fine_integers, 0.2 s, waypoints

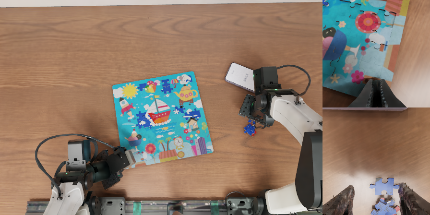R 299 -263 37, 17 -11 -98, -42 -90 3, 50. L 138 157 20, 28 -60 -75, -90 -43 1, 0. Camera 27 30 890, 33 1 -95, 0 -100 -2
29885,-26349,3737,29831,-6607,2996,5014,13762,15665,2021,22269,-13936,8345,0

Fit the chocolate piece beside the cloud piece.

28809,-26697,2629,29552,-6914,2687,5081,12755,16232,967,22753,-13957,7502,0
